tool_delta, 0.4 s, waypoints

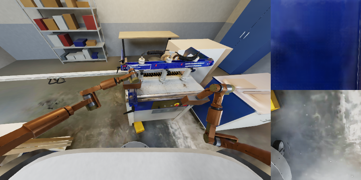R 455 592 349, 0 98 18, 100 0 1, 84. L -29 577 514, -2 97 25, 100 0 9, 78. Base. Camera 626, 0 75 67, 100 -1 0

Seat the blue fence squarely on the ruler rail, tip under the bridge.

R500500500 L512502510500500501459 B500500500
